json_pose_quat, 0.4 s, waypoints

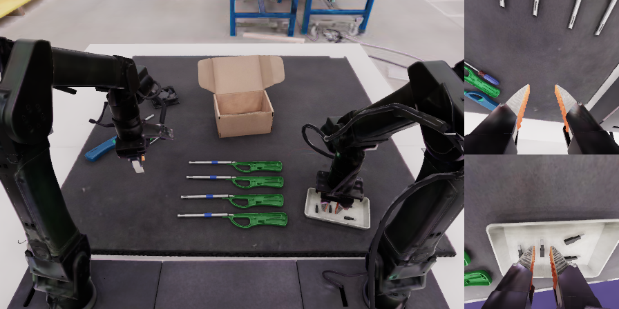R 228 -252 16, -1 0 -100, -27 -96 0, 23. L 312 223 99, -1 0 -100, -99 -17 1, 40. Camera -220 -7 623, 73 0 -69, 0 -100 -1
{"right": {"position": [0.228, -0.252, 0.016], "rotation": [0.002, 0.991, -0.136, -0.004], "gripper": 0.023}, "left": {"position": [0.312, 0.223, 0.099], "rotation": [0.002, 0.764, -0.646, -0.003], "gripper": 0.040}}

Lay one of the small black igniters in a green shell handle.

{"right": {"rotation": [0.000, 0.991, -0.132, -0.007], "gripper": 0.000}, "left": {"rotation": [0.006, 0.764, -0.645, -0.006]}}
